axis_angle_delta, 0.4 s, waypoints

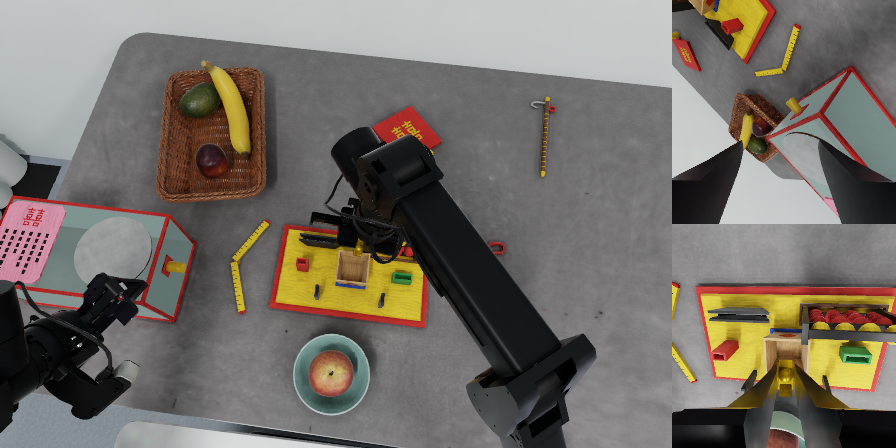R 378 -9 118, 0 13 -99, -2 -99 -13, 13. L 234 289 211, 62 -17 -77, -51 66 -55, 62. Camera 144 5 765, 38 4 -92, 11 -99 0

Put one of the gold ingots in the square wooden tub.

right position: -1.4 0.9 -1.0; rotation: -0.08 0.31 0.95 0.6; gripper: 0.0
left position: 0.0 0.0 0.0
